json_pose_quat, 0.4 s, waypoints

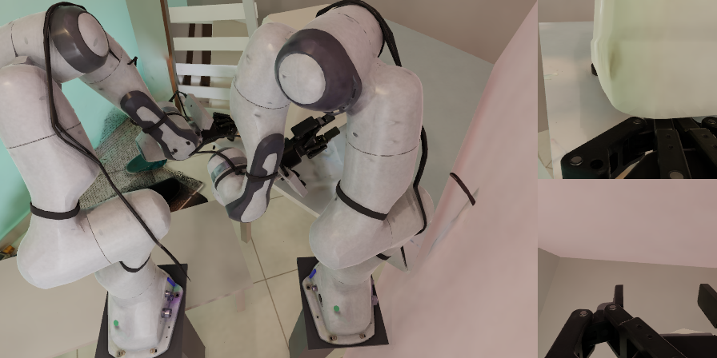R 297 -239 301, 30 -84 44, 21 -39 -89, 71. L 530 -15 86, 50 -85 -17, -86 -51 2, 0. Camera -300 -9 916, 58 -7 -81, -7 -100 4
{"right": {"position": [0.297, -0.239, 0.301], "rotation": [0.174, -0.073, 0.523, -0.831], "gripper": 0.071}, "left": {"position": [0.530, -0.015, 0.086], "rotation": [0.327, 0.666, -0.374, 0.557], "gripper": 0.000}}

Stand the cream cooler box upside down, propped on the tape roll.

{"right": {"gripper": 0.070}, "left": {"position": [0.524, -0.012, 0.097], "rotation": [0.323, 0.661, -0.374, 0.565]}}
